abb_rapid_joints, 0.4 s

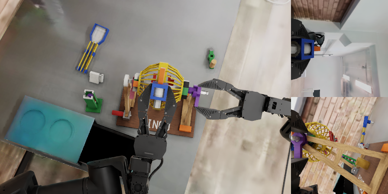R joints -78 -63 119 -84 125 57 -26, 442 -113 195, 19 98 1, -90 17 -40, 55. L joints -32 41 -76 -127 19 -3 68, 433 3 280, 94 -17 29, -18 -98 0, 40. Camera 154 42 1013, 33 0 -94, -1 -100 0
T_ROB_R: MoveAbsJ [-78.2,-62.9,119.4,-84.0,124.9,57.1,-25.6], vmax, fine, tool0;
T_ROB_R: g_MoveTo 55.3;
T_ROB_L: MoveAbsJ [-32.3,40.9,-76.5,-127.1,18.5,-2.6,68.2], vmax, fine, tool0;
T_ROB_L: g_MoveTo 39.8;

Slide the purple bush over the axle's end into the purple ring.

T_ROB_R: MoveAbsJ [-78.2,-62.7,119.3,-83.9,124.8,57.3,-26.1], vmax, fine, tool0;
T_ROB_R: g_MoveTo 69.6;
T_ROB_L: MoveAbsJ [-32.3,40.9,-76.5,-127.1,18.5,-2.6,68.1], vmax, fine, tool0;
T_ROB_L: g_MoveTo 0.0;
